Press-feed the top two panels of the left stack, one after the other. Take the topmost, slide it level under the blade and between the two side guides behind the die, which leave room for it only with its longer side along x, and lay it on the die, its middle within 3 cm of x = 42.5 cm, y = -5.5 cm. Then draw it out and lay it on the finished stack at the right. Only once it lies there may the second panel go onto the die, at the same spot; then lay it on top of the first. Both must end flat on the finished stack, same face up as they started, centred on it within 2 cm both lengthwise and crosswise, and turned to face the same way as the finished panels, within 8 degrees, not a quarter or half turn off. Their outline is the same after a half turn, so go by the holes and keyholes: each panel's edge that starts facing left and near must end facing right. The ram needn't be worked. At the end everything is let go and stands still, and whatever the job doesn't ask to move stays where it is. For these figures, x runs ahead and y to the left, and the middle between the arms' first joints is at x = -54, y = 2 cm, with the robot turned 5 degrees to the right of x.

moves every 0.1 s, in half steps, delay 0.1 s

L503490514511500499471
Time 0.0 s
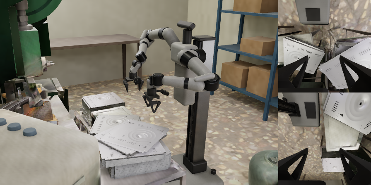C520 R495673726501600500406501465089e525584796 L523672642500600503534503406089e599614604

L503482525521498497471
L504472536531496496484
L503466538536496496500e497450490
L503454547552496497500e497452490
L509442563568496493500
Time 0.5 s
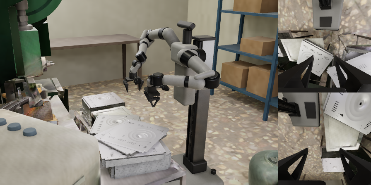C520 R495673726501600500406501465089e525584796 L524664655503593536536533413058e599612604

L504440567581494491500
L502442568589494491500
L501444566595494493500
L498442559596492495500
L490442547595490498500
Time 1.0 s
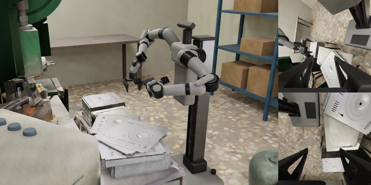C520 R495673726501600500406501465089e525584796 L524646671503539592542583464058e598621607

L486442540596490500500
L478440527595488502500
L471438514596484504500
L460444486594480505500
L454452465594478505500
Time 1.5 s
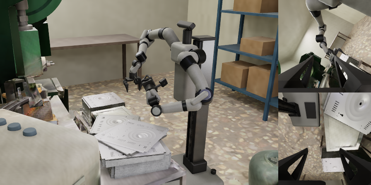C520 R495673726501600500406501465089e525584796 L516628673489449585537577551058e595645623

L450476426593474499500e475570581
L453494401592474492500e479554571
L471534396589480481500
L487550397587486477500
L503566411587492473500
